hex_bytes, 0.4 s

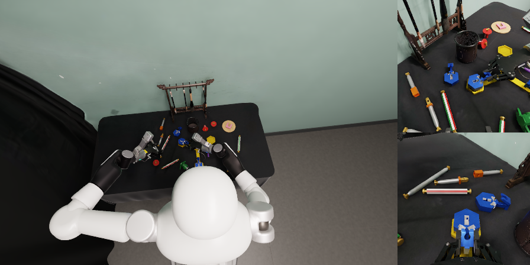R -106 1217 511, -84 39 39, 42 0 91, 19. L -282 1116 435, 48 71 53, 74 0 -67, 56. Camera 1267, -2 90 44, 100 2 0

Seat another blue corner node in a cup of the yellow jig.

7D58088157FE801808FFF800800800800800800326
